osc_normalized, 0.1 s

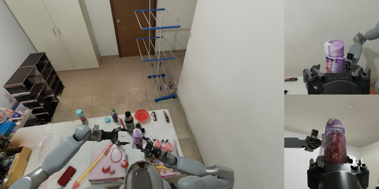R 352 12 438, 42 74 52, 87 -50 1, 64. L 351 67 504, 0 -94 -34, -100 0 0, 86. Camera -74 -5 1375, 68 -4 -73, -10 -99 -3

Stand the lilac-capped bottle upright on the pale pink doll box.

[0.000, 0.000, 0.000, 0.000, 0.000, 0.000, 0.55, 0.009, -0.085, -0.028, -0.005, -0.002, 0.011, -0.81]
